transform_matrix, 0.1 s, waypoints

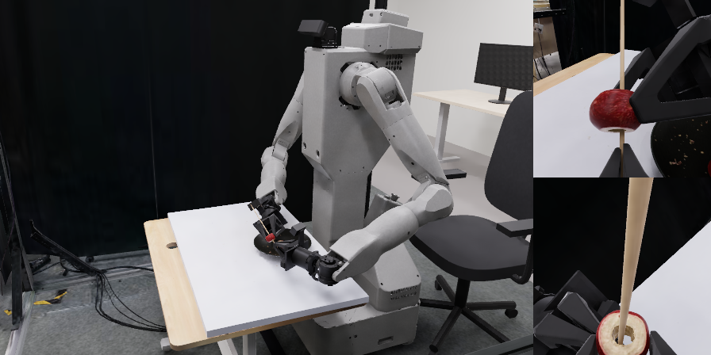R 427 318 117, 34 94 -5, 75 -30 -59, 29. L 419 350 98, 43 -90 0, -90 -43 0, 1. Camera 872 1497 780, -32 -88 -34, -94 34 0
right matrix: 0.571 0.747 0.340 0.427 -0.163 -0.303 0.939 0.318 0.805 -0.592 -0.051 0.117; gripper: 0.029
left matrix: -0.002 -0.905 0.426 0.419 -0.005 -0.426 -0.905 0.350 1.000 -0.004 -0.003 0.098; gripper: 0.001

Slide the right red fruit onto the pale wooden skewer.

right matrix: 0.573 0.747 0.339 0.426 -0.161 -0.303 0.939 0.319 0.804 -0.592 -0.053 0.117
left matrix: 0.000 -0.906 0.424 0.419 -0.005 -0.424 -0.906 0.350 1.000 -0.002 -0.005 0.098; gripper: 0.000
